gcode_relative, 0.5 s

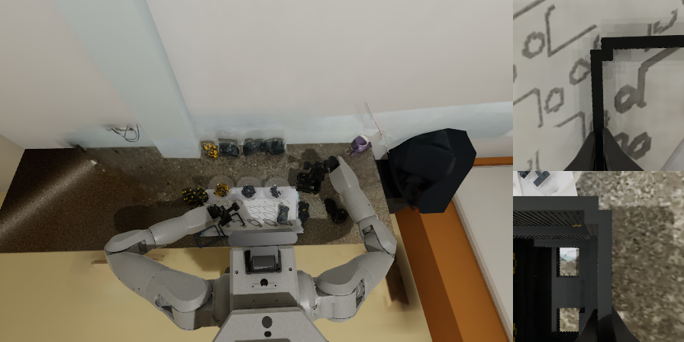R 614 -323 147, 10 41 -91, 97 -23 0, 7. L 412 174 39, 12 -23 -97, -87 -50 0, 5. Camera 31 24 1465, 43 -2 -90, -4 -100 0

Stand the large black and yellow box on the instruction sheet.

T1 G91 G1 X-0.2 Y0.2 Z13.6 A0.0 B0.1 C0.0 S0.0
T2 G91 G1 X1.7 Y-5.7 Z21.8 A-0.2 B-0.2 C0.0 S0.0
